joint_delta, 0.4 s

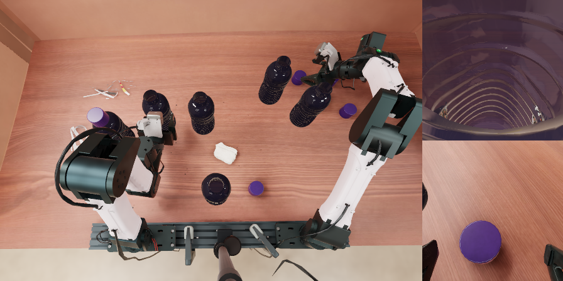R joints -19 145 119 -46 -47 -68, 550 -321 65, 45 61 -65, 82 -57 3, 91. L joints -9 115 14 86 -3 0, 377 203 75, 97 -9 -24, -9 -100 0, 75. Camera 58 28 787, 31 1 -95, -2 -100 -2

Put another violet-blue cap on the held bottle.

R507506479510495514501 L500500500500500500494
